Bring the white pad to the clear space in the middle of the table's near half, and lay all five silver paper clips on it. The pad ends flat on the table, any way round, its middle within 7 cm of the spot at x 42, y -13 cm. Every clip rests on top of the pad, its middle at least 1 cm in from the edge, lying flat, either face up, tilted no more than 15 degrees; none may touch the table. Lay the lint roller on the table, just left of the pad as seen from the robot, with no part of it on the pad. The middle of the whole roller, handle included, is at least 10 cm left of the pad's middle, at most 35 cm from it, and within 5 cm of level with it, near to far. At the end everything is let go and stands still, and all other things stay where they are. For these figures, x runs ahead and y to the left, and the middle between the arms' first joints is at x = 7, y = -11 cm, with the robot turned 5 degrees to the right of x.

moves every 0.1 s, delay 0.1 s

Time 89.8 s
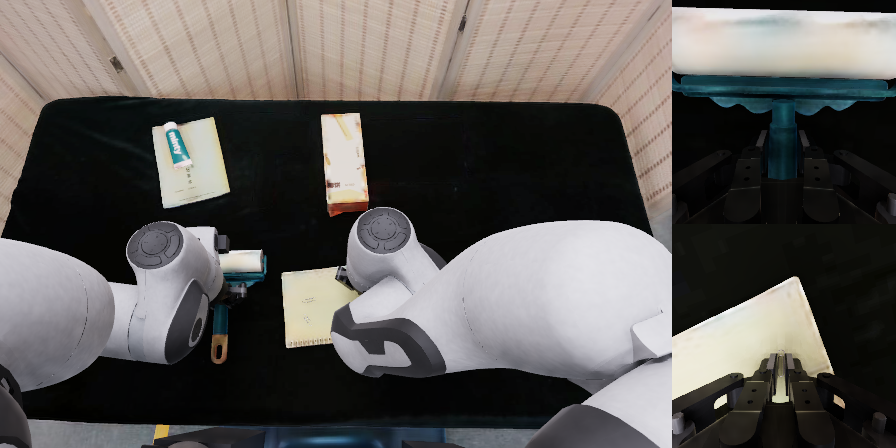C568 R517713296499600499595500470007e552560240 L445713291500600500600500506024e439555235

R501497499
R501497499501500500527 L500500500500500500531
R501497499501500500527 L500500500500500500531
R502497499501500500527 L500500500500500500531
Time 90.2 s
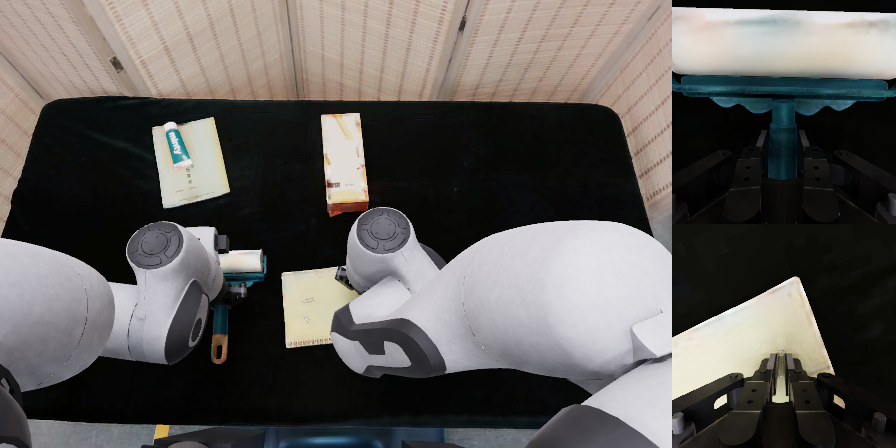C568 R517713296499600500595501470018e552560239 L445713291500600500600500506032e439555235

R502497499500500499516 L500500500500500500523
R502497498 L500500500500500500510
R502497498
R503497498
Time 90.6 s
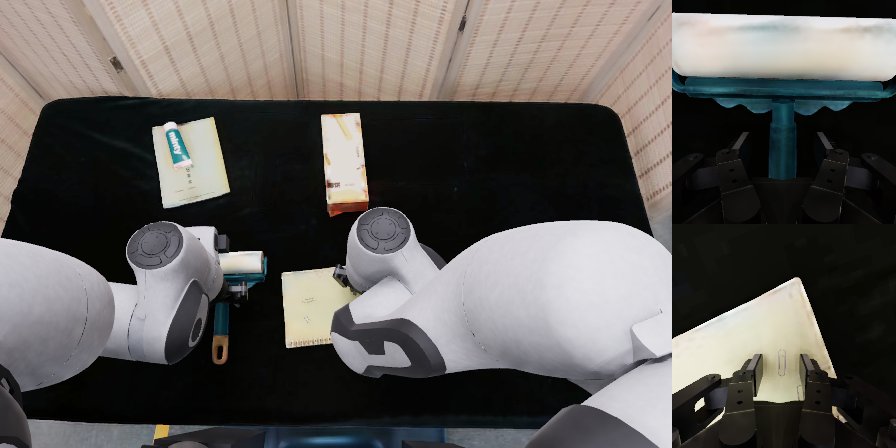C568 R517713296499600500595501470034e552559238 L445713291500600500600500506055e439554233

R503497499
R503497499
R503497499
R503497499
R502497498
R502486497 L500488499
R501474496 L499476499
R498457491500500499526 L497457498
R496443485500500500526 L495439497
R494436477501499500525 L490425496
R495435469501498499513 L487418494
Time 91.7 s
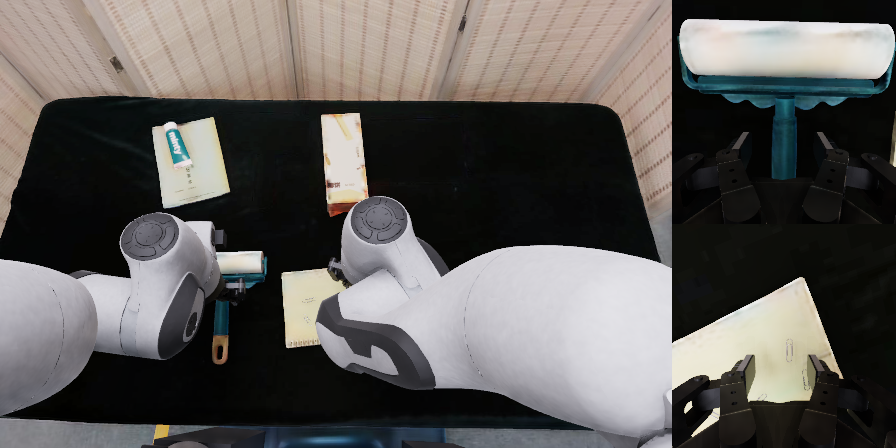C568 R513701296499600499595501468058e552555226 L445704291499600498600501506055e437553222

R495439462 L482424491
R493443457 L479433488
R494458462 L483456488
R497472470 L487475488
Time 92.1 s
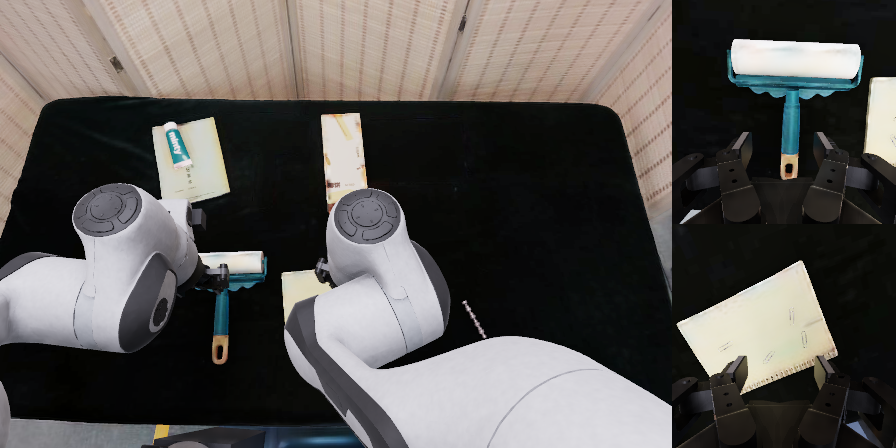C568 R509684288501600500595499468059e551552205 L441685291500600500600500508055e433552199

R500485477 L492489489
R502493482 L494496490
R501496484 L494497492498503500500
R500496485 L494496494
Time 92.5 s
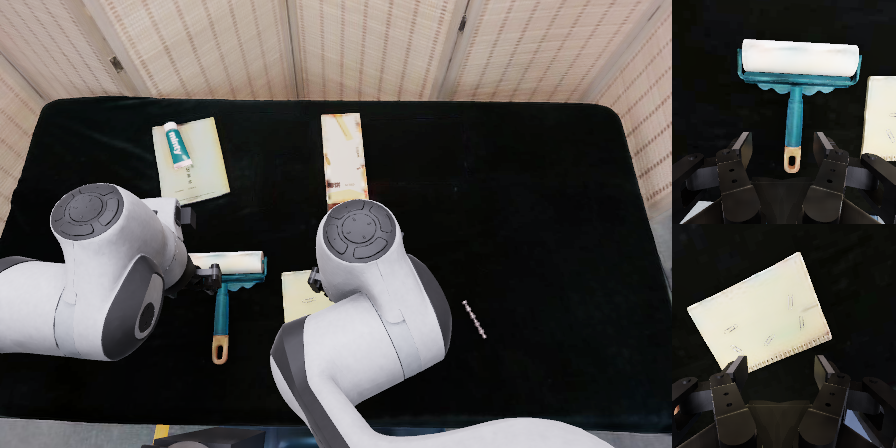C568 R509679284501600501595499469059e553552194 L441683289500600501600500509055e432553192

R499495484 L494495495
R499495485 L494495495
R500496487 L494495495
R501498488 L494495495
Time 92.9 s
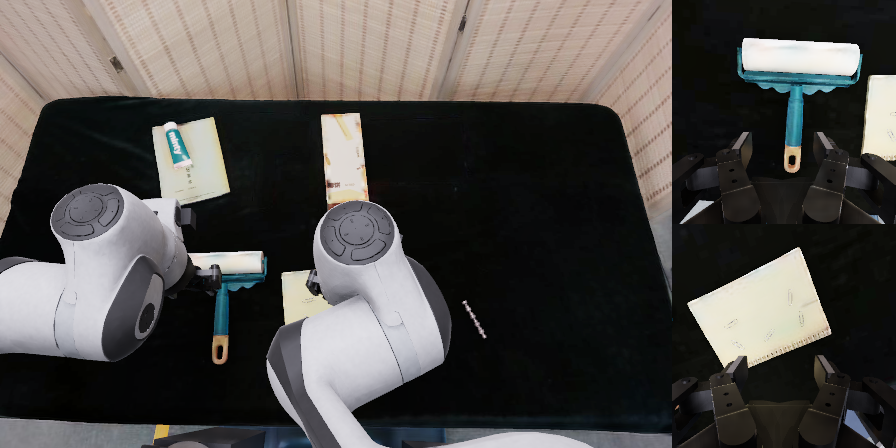C568 R508677283501600501595499469059e553552193 L441683289500600501600500509055e432553192

R501500489 L494495495
R502501489 L495494496
R502502489 L497494498
R501502489 L499494500
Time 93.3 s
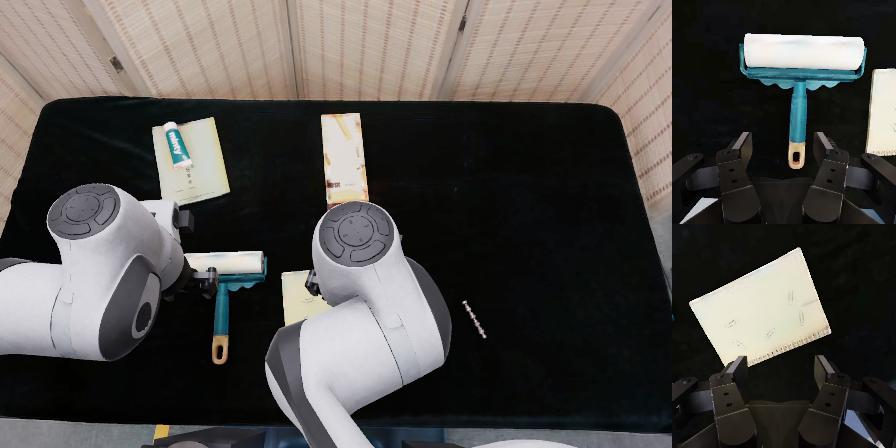C568 R508677282501600501595499469059e553552192 L439683288500600499600500506055e433553192

R501501490 L501495500
R501501490 L501496500
R501501490 L501496500
R501501490 L501497500
R501501490 L501497500
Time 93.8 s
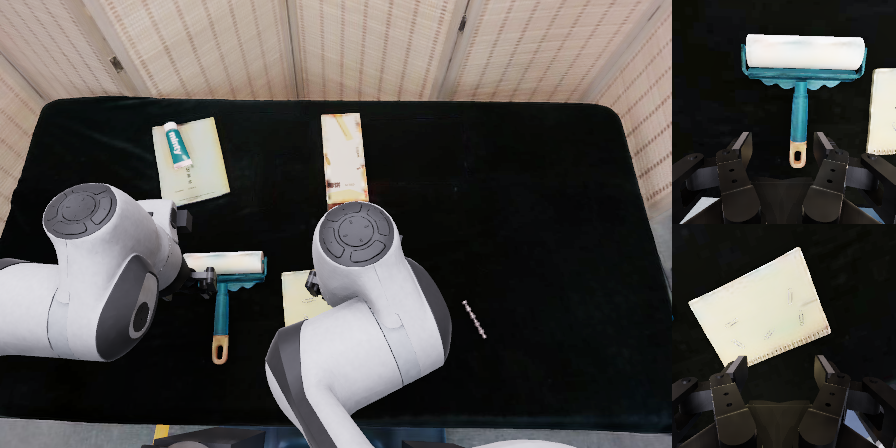C568 R508677282501600501595499469059e553552191 L439683288500600499600500506055e433554191

R502501491 L501497500
R502500494 L501497500
R502499497 L501497500
L501497500
